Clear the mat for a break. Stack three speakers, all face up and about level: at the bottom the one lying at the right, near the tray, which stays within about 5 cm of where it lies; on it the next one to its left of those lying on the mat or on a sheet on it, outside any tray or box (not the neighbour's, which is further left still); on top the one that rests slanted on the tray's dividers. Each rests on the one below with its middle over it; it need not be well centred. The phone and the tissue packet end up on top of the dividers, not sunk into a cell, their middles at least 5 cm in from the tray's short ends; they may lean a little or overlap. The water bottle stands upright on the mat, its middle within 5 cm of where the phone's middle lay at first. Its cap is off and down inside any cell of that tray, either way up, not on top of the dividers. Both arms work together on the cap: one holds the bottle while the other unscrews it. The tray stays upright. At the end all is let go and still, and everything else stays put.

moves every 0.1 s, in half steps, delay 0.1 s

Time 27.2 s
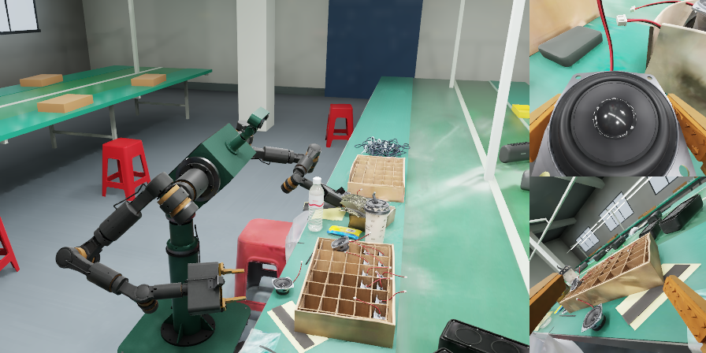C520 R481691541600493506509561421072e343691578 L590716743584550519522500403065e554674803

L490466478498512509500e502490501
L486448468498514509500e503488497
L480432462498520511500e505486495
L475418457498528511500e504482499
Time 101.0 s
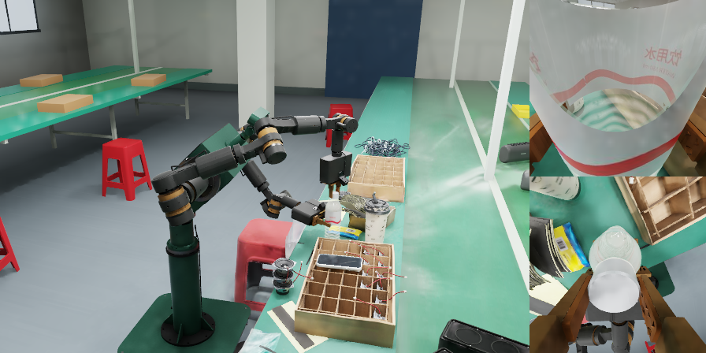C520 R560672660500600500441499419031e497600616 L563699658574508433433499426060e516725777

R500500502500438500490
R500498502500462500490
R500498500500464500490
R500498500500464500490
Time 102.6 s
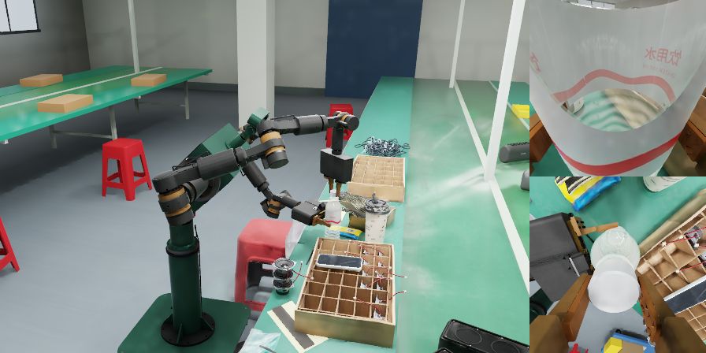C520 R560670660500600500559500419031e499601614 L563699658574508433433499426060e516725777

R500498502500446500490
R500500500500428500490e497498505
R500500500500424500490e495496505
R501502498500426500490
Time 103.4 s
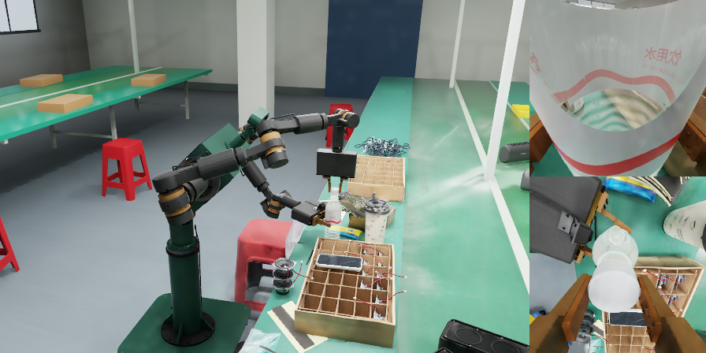C520 R561666660499600500597501475031e499601615 L563699658574508433433499426060e516725777

R500478500
R500490500
hold
hold
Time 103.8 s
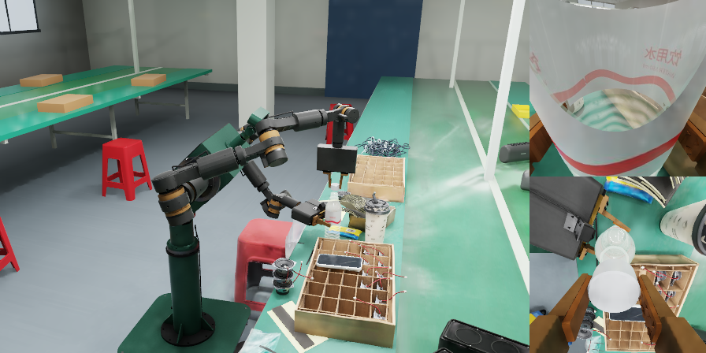C520 R561664660500600500597500475031e498600616 L563699658574508433433499426060e516725777

hold
R506502492500504498490e501498494
R516508465497514497490e501494477
R528518429497528495490e500488457
R538528394496542493490e499482435
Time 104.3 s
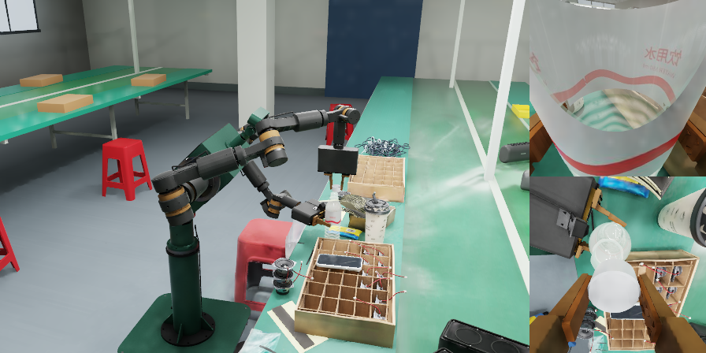C520 R563665655501600499594499467031e498600613 L563699658574508433433499426060e516725777

R538538359494554493490e495480419
R528548335496562493490e487478404
R513560314499570494490e478476394
R490568299501576498490e471480390
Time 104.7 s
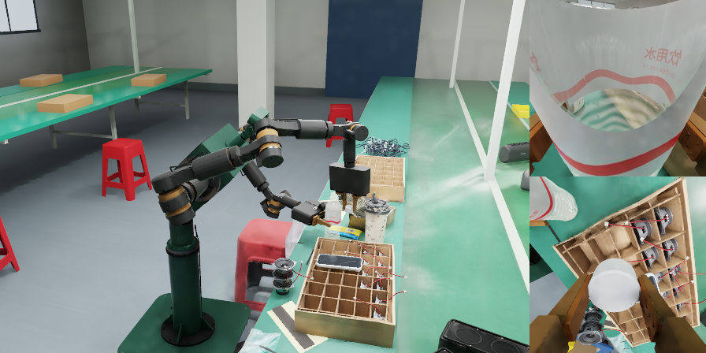C520 R570676619506600494566492425031e495595592 L563699658574508433433499426060e516725777

R467574296504580499490e465484389
R447578307506582501490e460488392
R431576325507578502490e458494401
R423572352507570504490e457498416
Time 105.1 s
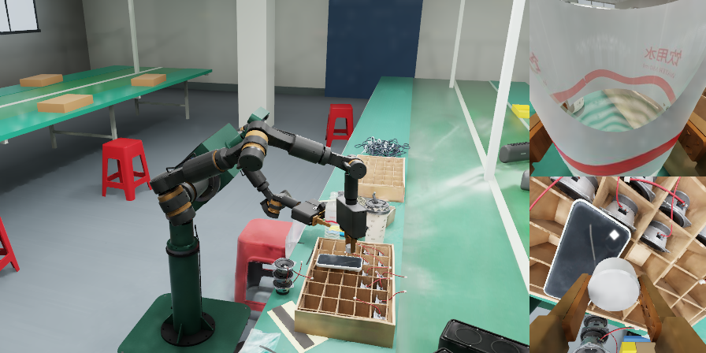C520 R560693578503600495510495401031e488592571 L563699658574508433433499426060e516725777

R426562382509560504490e463502431
R439546418507544502490e469502448
R462528454503526503490e482502469
R486510485502510501490e493502489
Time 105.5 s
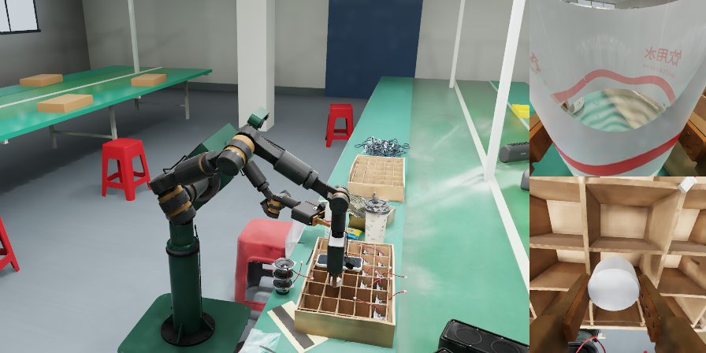C520 R547703559499600499475499403031e481592559 L562699658574508433433500426060e516725777

hold
hold
hold
hold
R498514499 L500500500502498500514
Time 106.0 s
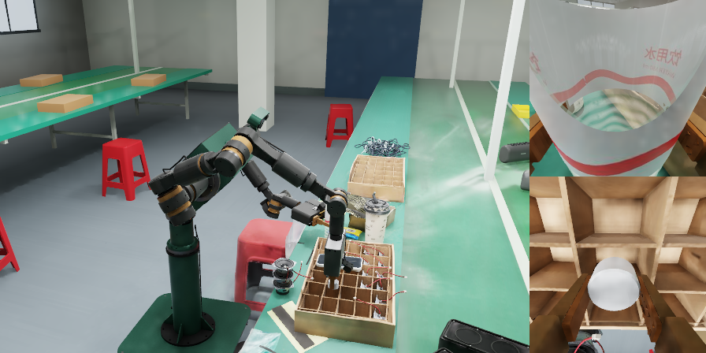C520 R547703559499600500474500403031e480592558 L562699658574508433433500426060e516725776

R498526499498498500490 L500500500502498500513
R496528499 L500500498500500500508
R496522501
R498524500
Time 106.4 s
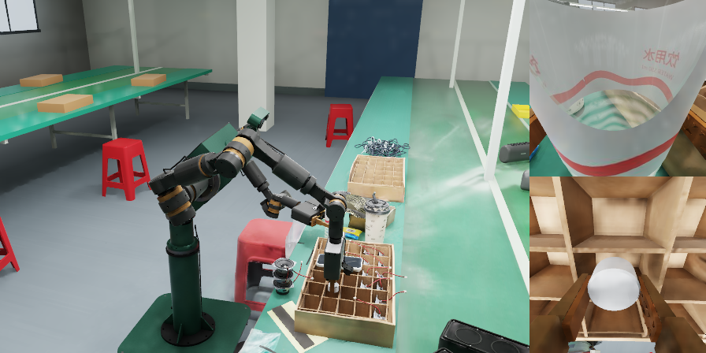C520 R547707559500600500475500403031e481594557 L562698658574509434433500425072e516725776

R500528500
R500528500
R498528500
R498528500
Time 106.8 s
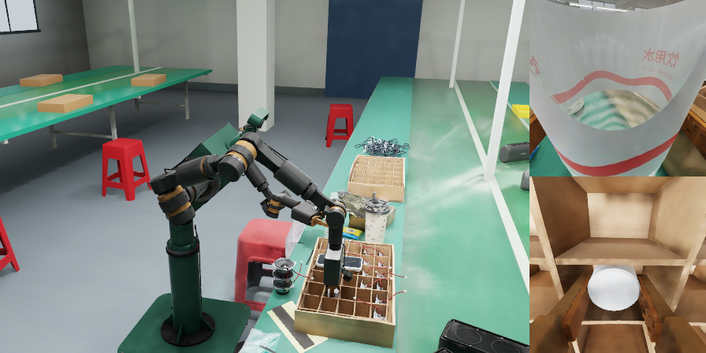C520 R547713559500600500475500403031e483596557 L562698658574509434433500425072e516725776

R500528500
R500518500
R498516500 L492500508
R500518500 L485502514
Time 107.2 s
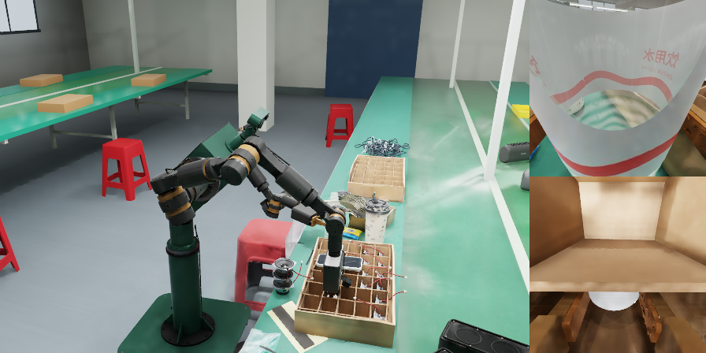C520 R547717559500600500475500403031e485598556 L562698658574508434433500425072e516725776

R500512500500500500514 L483502514
R500504500500500500505 L483502516
R500488500 L483500516
R500476500 L483498514
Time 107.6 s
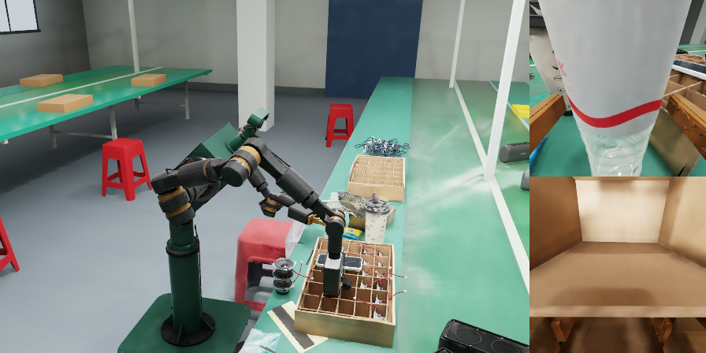C520 R547719559500600500475500403035e485598556 L558698662574508434433500425072e514726779

R500474500 L481498517
R500474500 L481500517
R500474500 L483500514
R500474500 L483498514
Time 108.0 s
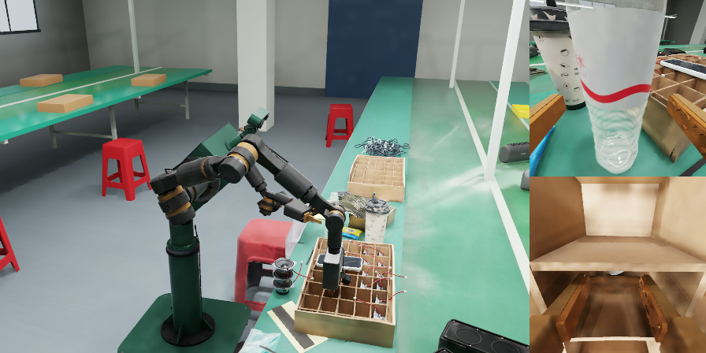C520 R546713559500600500475500403035e484596557 L555698665574508434433500425072e512728781

R502478500 L485498514
R502488500 L492500508
R500488500 L495500505
R500484500 L493498506
